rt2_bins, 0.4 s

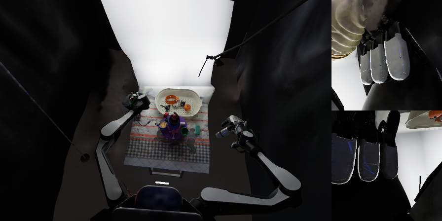R 412 -321 126, 24 76 -61, -85 47 25, 69, tips 33 120 73, 36 25 80, 22 74 7, 37 72 -7, 50 71 -23. L 600 185 52, 42 -40 -82, 32 90 -28, 45, tips 23 -106 80, 23 -34 82, 19 -76 9, 34 -74 0, 49 -77 -18. Camera -94 -8 1162, 52 1 -86, 4 -100 1

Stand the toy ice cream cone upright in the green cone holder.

0 128 128 128 128 128 128 46 128 128 128 128 128 128 128 128 128 128 128 128 128 128 128 123 113 135 141 134 103 255 128 128 128 128 128 128 128 128 128 128 128 128 128 128 128
